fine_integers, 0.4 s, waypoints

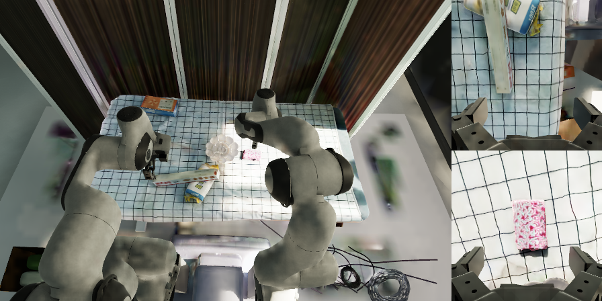R 589 -147 144, 0 0 -100, -99 16 0, 85. L 327 261 306, 0 0 -100, -100 -3 0, 85. Camera -116 -28 1201, 51 2 -86, 7 -100 2
58925,-14667,14404,20328,-23939,2,8489,32687,26070,30569,-22562,21837,-20,8489

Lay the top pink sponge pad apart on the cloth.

58288,-14267,4239,21015,-23284,-35,8489,32687,26070,30569,-22562,21837,-20,8489
